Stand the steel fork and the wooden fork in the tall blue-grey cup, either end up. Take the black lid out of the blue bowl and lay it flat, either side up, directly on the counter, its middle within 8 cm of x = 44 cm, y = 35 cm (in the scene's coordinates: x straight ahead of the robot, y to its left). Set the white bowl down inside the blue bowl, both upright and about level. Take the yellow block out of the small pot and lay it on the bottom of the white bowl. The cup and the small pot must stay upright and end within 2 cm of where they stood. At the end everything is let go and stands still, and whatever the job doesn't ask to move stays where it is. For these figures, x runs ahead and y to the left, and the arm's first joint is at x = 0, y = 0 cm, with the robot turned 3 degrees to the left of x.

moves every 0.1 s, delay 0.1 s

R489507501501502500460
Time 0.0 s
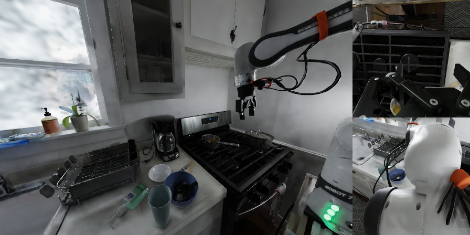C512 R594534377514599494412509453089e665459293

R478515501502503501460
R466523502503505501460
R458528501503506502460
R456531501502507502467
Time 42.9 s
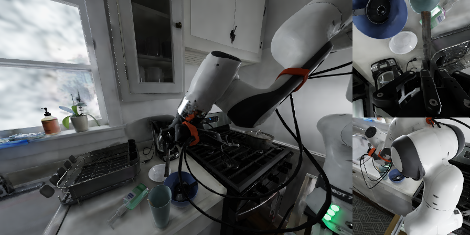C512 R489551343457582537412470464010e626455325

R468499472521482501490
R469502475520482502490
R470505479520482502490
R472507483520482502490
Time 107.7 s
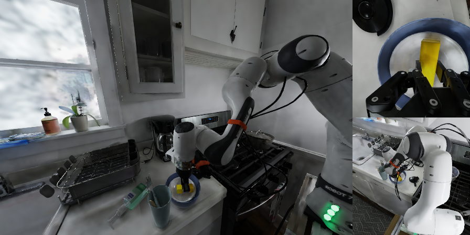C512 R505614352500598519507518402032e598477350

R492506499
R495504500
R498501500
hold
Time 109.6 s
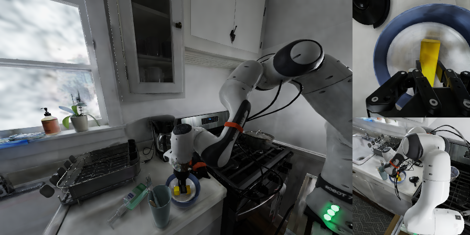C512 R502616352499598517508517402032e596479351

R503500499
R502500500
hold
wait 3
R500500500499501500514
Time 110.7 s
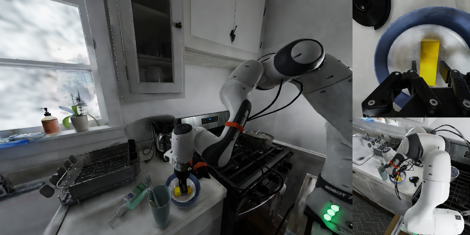C512 R503616352499598518508518402045e597479351

hold
hold
hold
hold
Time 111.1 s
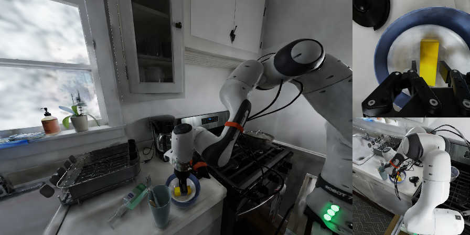C512 R503616352499599517508517402045e597479351

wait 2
R500488499
R500476499
R503456499
R508441500
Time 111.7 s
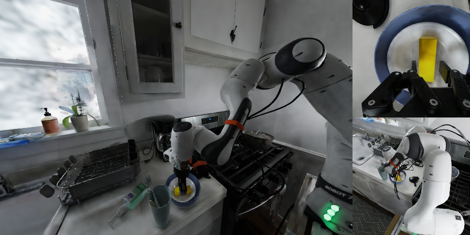C512 R502613351498599515507516401045e598477350

R519433499502499498500
R528431497503499498500
R533441496503499497500
R535451496503499497500
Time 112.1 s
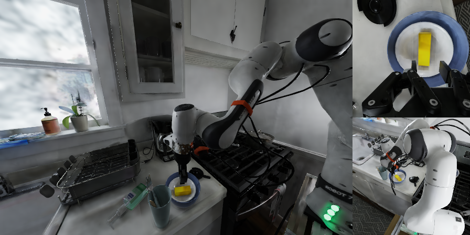C512 R504595350497599514507515401045e607468346

R527470499503499497500
R519484501502499498500
R511494502
R506499502
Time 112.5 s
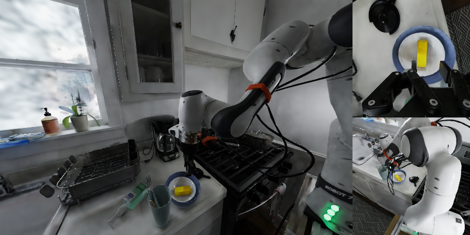C512 R510585348498599517507517402045e615462339

R503499502
R501498501
R500498500
R500498500
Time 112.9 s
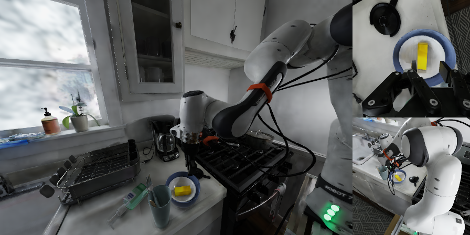C512 R511585349499599516508517402045e616461339

R500498500
R500498500
R499498501
R499498501
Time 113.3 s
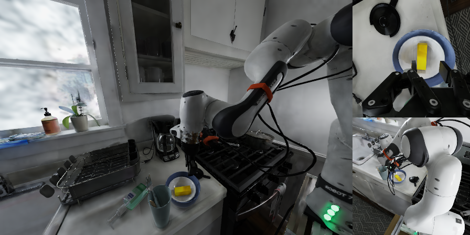C512 R512585349499599517508517402045e616461339

R498499501
hold
hold
hold
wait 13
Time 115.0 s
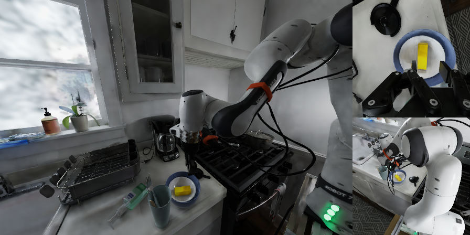C512 R511584349499599517508517402045e616461339

hold
hold
hold
hold
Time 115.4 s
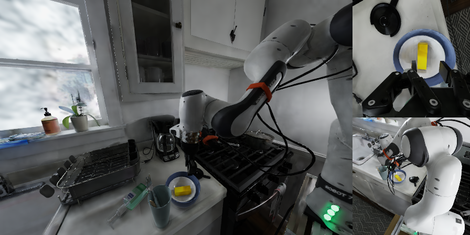C512 R511585349499599516508516402045e616461339

done
